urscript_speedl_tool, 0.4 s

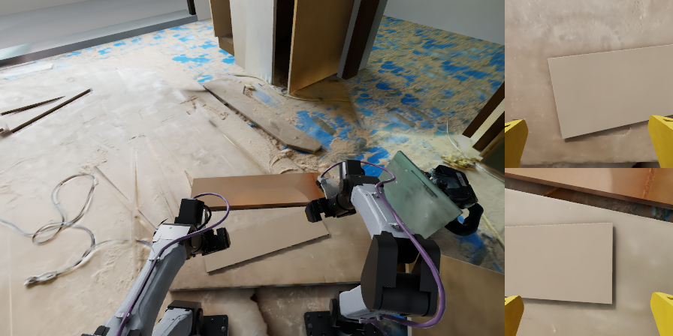R 216 698 421, -24 93 27, 94 16 29, 93. L -163 705 316, 11 93 34, 96 -19 20, 93. Camera 812, -3 74 67, 100 3 0

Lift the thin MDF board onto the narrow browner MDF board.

speedl(in_tool([-0.003, 0.001, 0.019, 0.02, -0.02, -0.02]), a=5) # right
rq_move(0) # right
speedl(in_tool([-0.012, 0.002, 0.015, 0.00, -0.01, -0.02]), a=5) # left
rq_move(0) # left
